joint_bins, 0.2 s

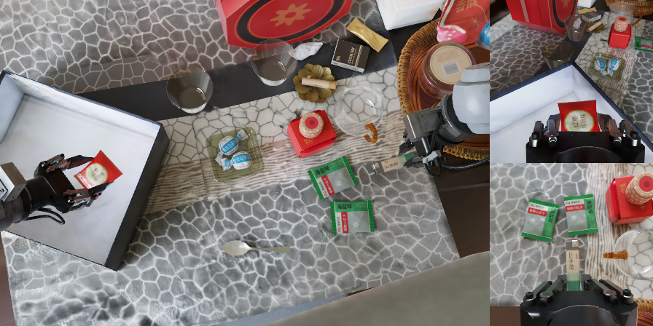R joints 30 24 -118 95 26 -9 -28, 311 -362 91, 0 17 -99, 100 -2 0, 19. L joints 55 -57 -20 -84 8 13 67, 451 180 135, 24 -65 -72, -94 -35 0, 55. Camera 124 11 1200, 24 -8 -97, -31 -95 0

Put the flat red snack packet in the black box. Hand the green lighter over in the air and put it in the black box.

128 128 128 128 128 128 128 17 124 124 136 141 135 123 122 121
